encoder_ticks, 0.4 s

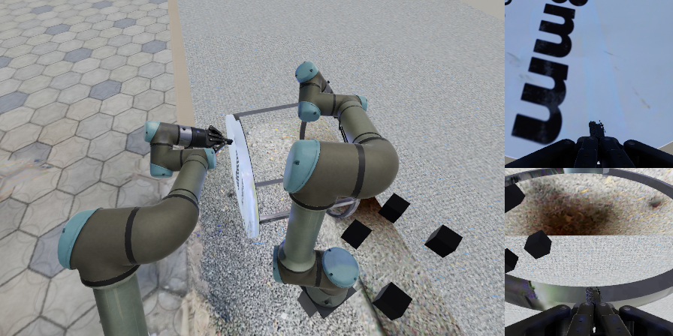R joints 50 -81 96 -127 -124 63, 463 -663 621, -13 -62 -77, 95 -30 8, 1. L joints 60 -55 81 -146 -148 70, 604 -205 587, -19 -87 -46, 93 -31 21, 1. Camera -69 118 1321, 53 -34 -77, -54 -84 0
2616,1131,3143,600,633,2765,1,2732,1419,2971,386,362,2840,1

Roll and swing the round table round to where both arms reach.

2610,1116,3163,587,638,2760,0,2732,1419,2971,386,362,2840,0
